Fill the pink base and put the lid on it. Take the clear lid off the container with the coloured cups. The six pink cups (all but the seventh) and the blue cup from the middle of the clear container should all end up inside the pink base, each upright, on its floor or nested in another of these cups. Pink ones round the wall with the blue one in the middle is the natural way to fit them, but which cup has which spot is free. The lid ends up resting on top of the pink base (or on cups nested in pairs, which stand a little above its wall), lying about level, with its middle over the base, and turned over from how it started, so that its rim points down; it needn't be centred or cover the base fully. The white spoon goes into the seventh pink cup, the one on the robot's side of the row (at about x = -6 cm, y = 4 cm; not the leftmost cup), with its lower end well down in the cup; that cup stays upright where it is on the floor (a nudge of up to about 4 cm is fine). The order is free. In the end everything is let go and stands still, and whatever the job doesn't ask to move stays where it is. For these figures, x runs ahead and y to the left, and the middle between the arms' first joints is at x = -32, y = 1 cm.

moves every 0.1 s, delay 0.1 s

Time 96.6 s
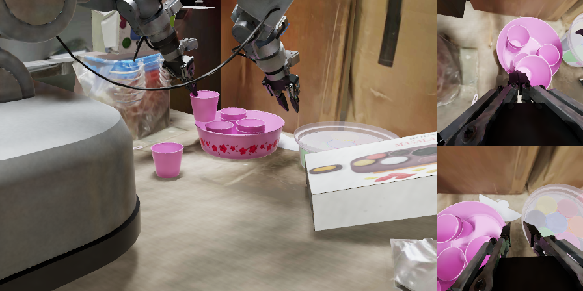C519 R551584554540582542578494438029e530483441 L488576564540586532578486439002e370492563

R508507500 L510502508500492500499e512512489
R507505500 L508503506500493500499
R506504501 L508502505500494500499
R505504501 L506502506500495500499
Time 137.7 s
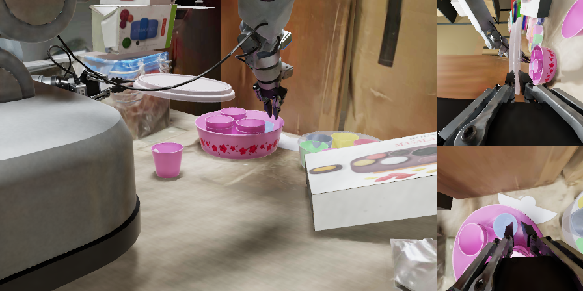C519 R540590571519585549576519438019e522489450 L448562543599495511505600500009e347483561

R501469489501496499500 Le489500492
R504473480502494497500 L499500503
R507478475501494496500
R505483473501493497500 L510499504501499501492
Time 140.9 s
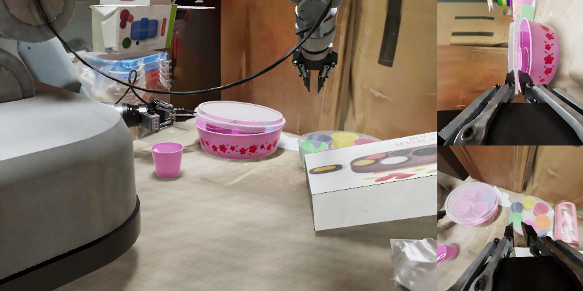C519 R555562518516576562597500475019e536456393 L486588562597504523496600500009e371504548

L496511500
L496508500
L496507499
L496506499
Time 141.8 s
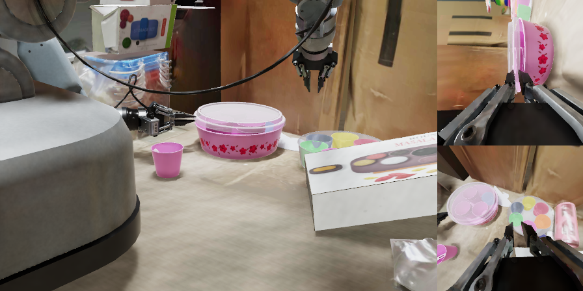C519 R555562518516576562597500475019e536456393 L485590562597505524495600499009e372505547

hold
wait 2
L499500500500500500514
L499500500500500500510
L500499500500500500507
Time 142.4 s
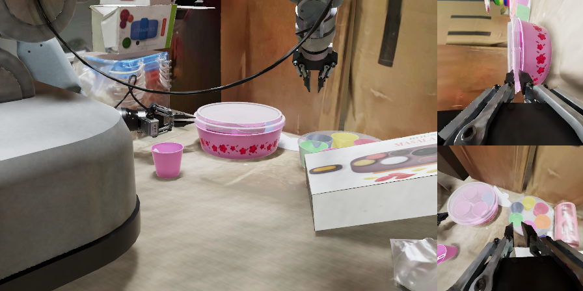C519 R555562518516576562597500475019e536456393 L484591561597506524494600499018e371505546

L501497501
L501497500
L501498499
L489498497
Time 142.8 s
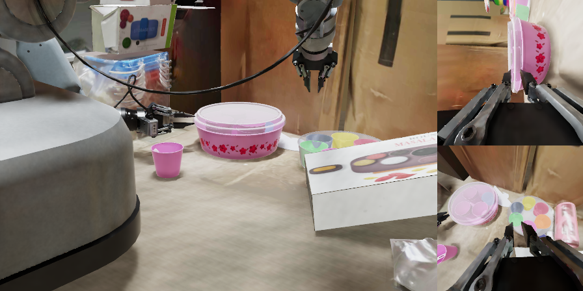C519 R555562518516576562597500475019e536456393 L484591562597506524494600499018e369504547

L478498494
L471490492499500503500
L473478490498500506500
L484462491497500508500
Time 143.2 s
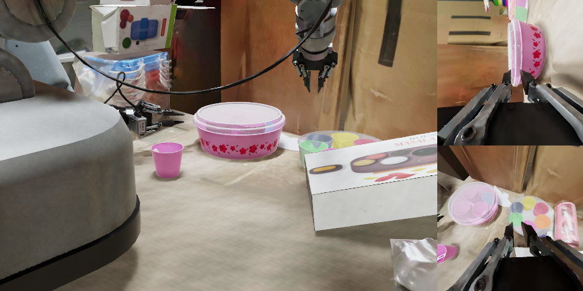C519 R555562518516576562597500475019e536456393 L473587561596511525489599499018e361498552

L494454490496501509500
L500453491496501507500
L501459492497501505500
L501477491497501502500
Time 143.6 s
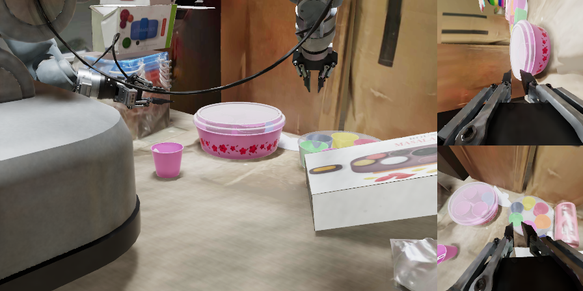C519 R555562518516576562597500475019e536456393 L471574560594523524477597496018e349485561

L502490495e493496499
L500500497
hold
hold
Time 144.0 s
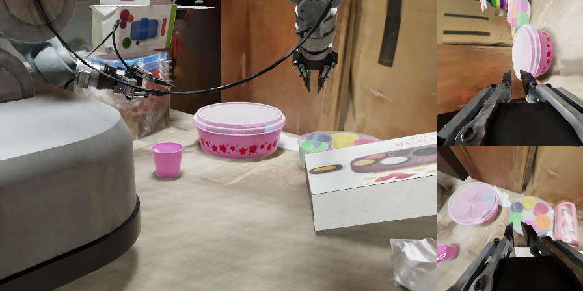C519 R555562518516576562597500475019e536456393 L471570558594524523477597494018e346481562

hold
hold
hold
hold
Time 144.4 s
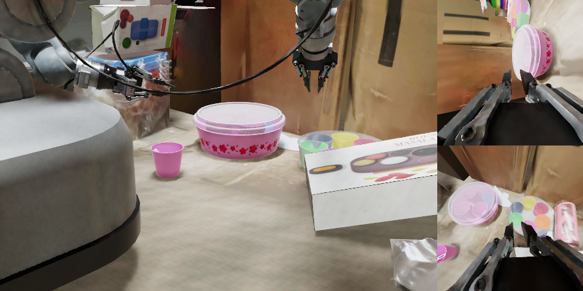C519 R555562518516576562597500475019e536456393 L471570558594524523477597494018e346481562

hold
hold
hold
hold
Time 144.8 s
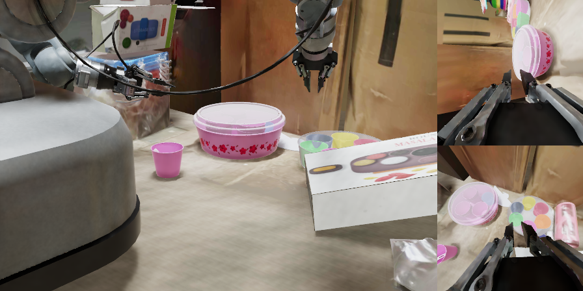C519 R555562518516576562597500475019e536456393 L471570558594524523477597494018e346481562

hold
hold
hold
hold
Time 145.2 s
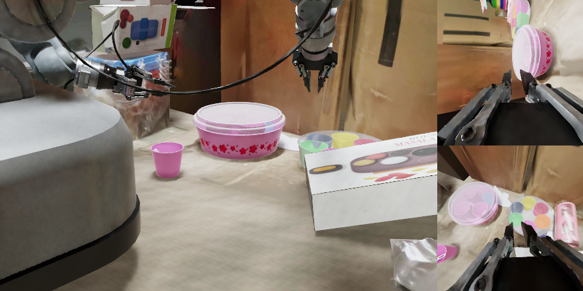C519 R555562518516576562597500475019e536456393 L471570558594524523477597494018e346481562

done
